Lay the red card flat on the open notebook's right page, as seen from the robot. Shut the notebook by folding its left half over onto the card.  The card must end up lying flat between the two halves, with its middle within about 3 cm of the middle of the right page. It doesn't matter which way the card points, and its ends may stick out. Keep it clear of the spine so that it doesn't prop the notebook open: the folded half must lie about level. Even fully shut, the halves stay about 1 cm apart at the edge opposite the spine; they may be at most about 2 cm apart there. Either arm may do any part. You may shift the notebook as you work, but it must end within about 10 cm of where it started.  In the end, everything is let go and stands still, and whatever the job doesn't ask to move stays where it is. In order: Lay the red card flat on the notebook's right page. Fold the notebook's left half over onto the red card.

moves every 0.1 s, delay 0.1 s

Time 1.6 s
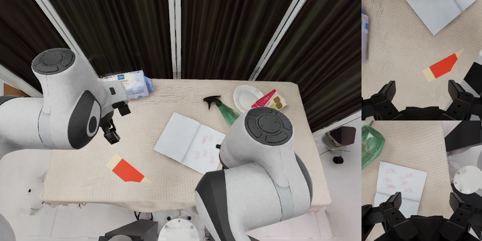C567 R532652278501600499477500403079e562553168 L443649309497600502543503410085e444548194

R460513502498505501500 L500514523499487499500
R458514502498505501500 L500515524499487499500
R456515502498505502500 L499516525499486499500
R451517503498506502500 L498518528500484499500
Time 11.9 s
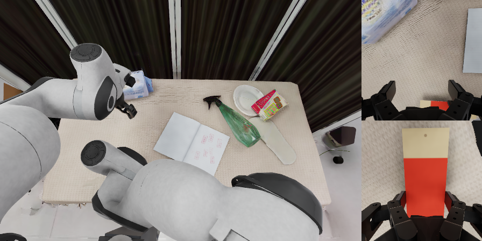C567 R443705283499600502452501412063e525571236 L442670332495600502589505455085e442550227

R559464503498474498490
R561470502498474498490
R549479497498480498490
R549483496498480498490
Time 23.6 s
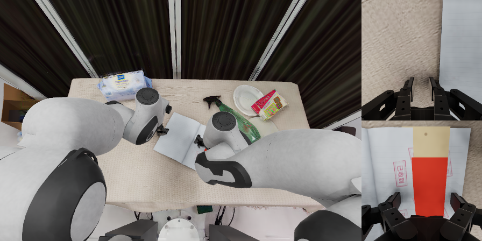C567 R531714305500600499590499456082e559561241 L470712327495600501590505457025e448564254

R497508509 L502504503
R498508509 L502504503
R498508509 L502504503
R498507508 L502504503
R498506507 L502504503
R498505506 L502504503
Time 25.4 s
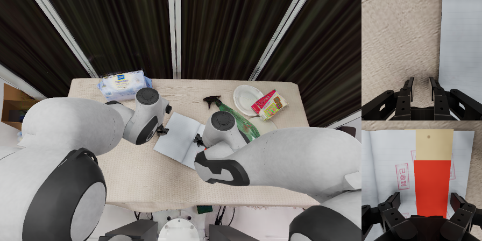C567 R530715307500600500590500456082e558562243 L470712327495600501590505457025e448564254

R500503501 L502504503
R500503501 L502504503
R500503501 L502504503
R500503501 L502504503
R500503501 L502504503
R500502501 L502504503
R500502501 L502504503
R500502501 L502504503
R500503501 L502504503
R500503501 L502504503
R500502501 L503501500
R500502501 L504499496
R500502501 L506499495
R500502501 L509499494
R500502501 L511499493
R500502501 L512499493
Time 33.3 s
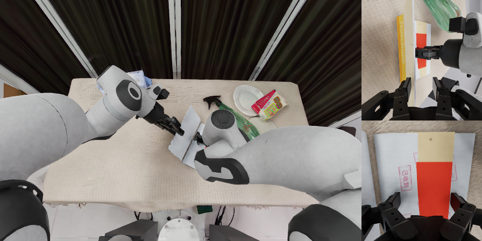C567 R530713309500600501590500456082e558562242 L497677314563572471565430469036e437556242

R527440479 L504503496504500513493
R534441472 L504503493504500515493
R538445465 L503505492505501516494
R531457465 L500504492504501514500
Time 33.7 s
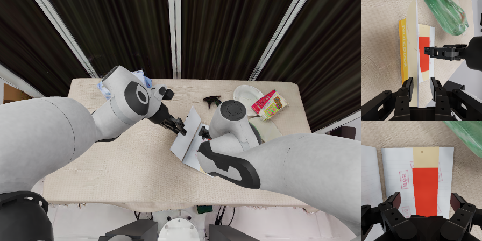C567 R536700310500600501589500455082e561556232 L500678314558577475570437466030e440555240

R532463463 L501504492504501515495
R534466462 L502504491504501516495
R539466461 L505505491504501517500
R534470465 L505503492504501515500
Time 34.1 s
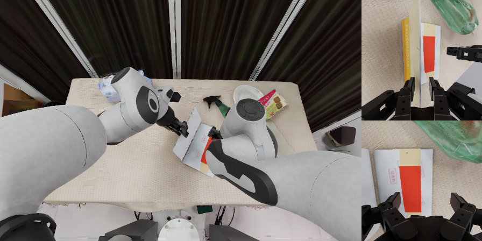C567 R544691305501600501589500455082e562551220 L502679313550584479576446464025e443553236

R537471465 L507502491504501515500
R539472464 L508501491505501517500
R542473462 L510501491506501518500
R545472461 L514500489507501519500
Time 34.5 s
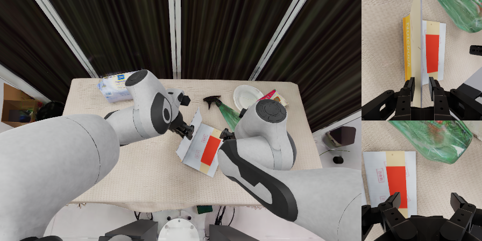C567 R554685301502600501589499455082e563549210 L506680311539590483582457461025e447553233

R545472460 L517500488507500519500
R544472461 L518500488508500519500
R543473461 L518503489508500519500
R542474462 L518506490509500519500
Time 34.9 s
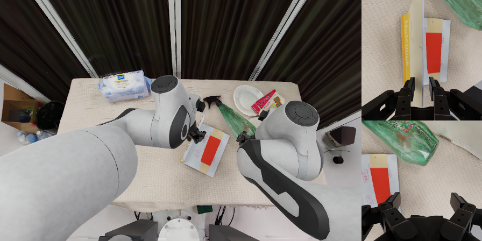C567 R568679296502600500589499455082e565548200 L512680307523597489587474459025e450552230

R542476462 L518508491509500518500
R542477462 L519511492509500518500
R543479463 L520515493508500517500
R543480463 L522518494508500517500
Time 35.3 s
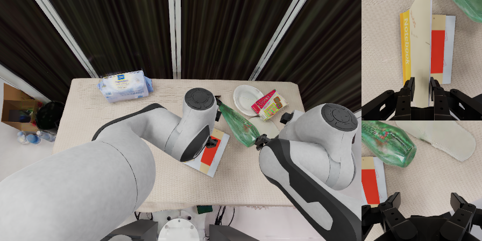C567 R581673291501600500589500454082e566548192 L517681303505600498590495457025e453552229

R542481463 L522523497506500516505
R541482463 L521525500506499517505
R540482464 L520526503505499517500
R539483465499497501500e488506469 L518527506505499516506
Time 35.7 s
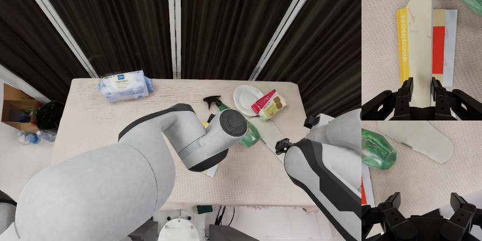C567 R596669286501600500589499454082e567548186 L523685298489599507589513457030e457554232

R539484466499497501500e488505473 L516529508505499516506
R539484467499497501500 L514529510506498516506
R539486468499497501500 L513532511507498516509
R539487469499497501500 L512534511507498516509
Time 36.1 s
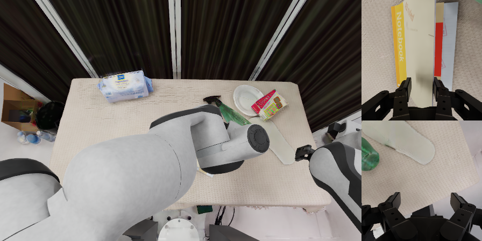C567 R610666280501600500589499454082e566549183 L527692295476596512587527458036e462558240

R528489473499497502500 L510530513506499513507
R513491479499497502500 L511530513505499509508
R501493484499497502500 L511530514504499506508
R493495487499497501500 L513527513504499505513
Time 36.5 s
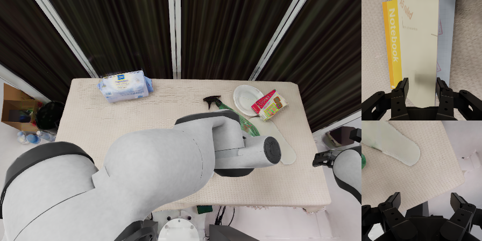C567 R620664276501600501588499453082e566549182 L530699294467593514584536459048e468563246

R491495488498497501500 L515524511504499504505
R491495488498497501500 L518519510503499500505
R491495488498497501500 L520515508502499497500
R491495488499497501500 L519511509499499492500
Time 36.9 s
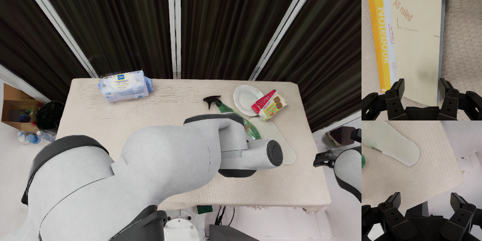C567 R621664276501600501589499454082e567549182 L534704292467593513584535459058e471567250

R491495488499497502500 L519509508497499487500
R492495489499497501500 L515501506494499483500
R492495490 L509494503492499481500
R493494491 L499479504491499481508
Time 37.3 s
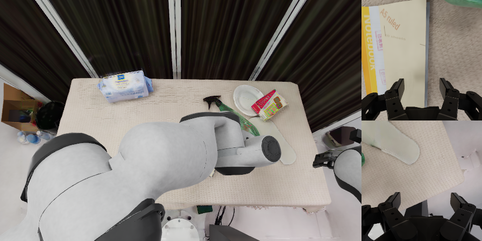C567 R620664275501600500589499454082e566549182 L540704293480598510588522458058e469567251

R493494491 L491468505492499482508
R493494491 L487467505495500487507
R493494491 L481469506499500493519
R493494491 L480476504501500498519
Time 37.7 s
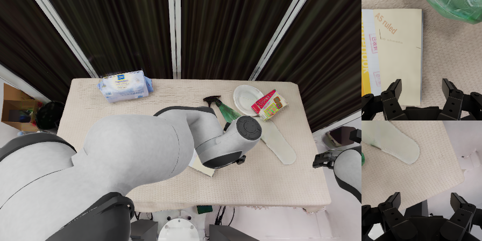C567 R620664275501600500589499454082e566549182 L541697295499600499591500458067e460563250

R494495492 L482480502501501500517
R496496493 L485484502501501501505
R497500495 L486486503
R497503496 L487489503
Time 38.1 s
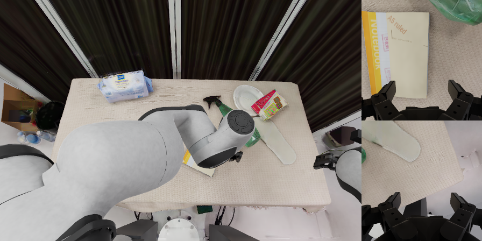C567 R619662274501600499590499456082e565549180 L537691296501600499590498457085e457559245

R496504496 L487490503
R496505496 L487491503
R496505497 L487491503
R497504497 L487490503
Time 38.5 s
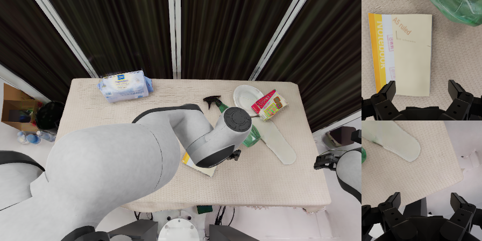C567 R619662274501600499590499456082e565549179 L535689297502600500590498457085e456558242

R497504497 L489492501
R497504497 L491494500
R497504497 L493496499
R497504497 L493497499
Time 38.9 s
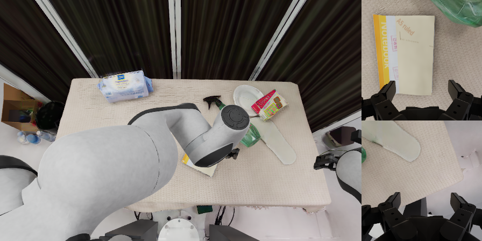C567 R619662273501600499590499456082e565549179 L533688298502600500590498457085e455557241

R497504497 L494497499
R498502499 L494497500
L494497500
L494497500
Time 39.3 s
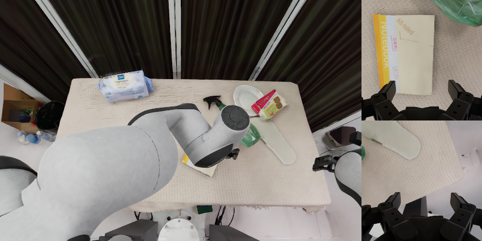C567 R619663272500600498590499456082e565550179 L533688297502600500590498457085e455557241

L494497500
L494497500
L495497500
L496497501
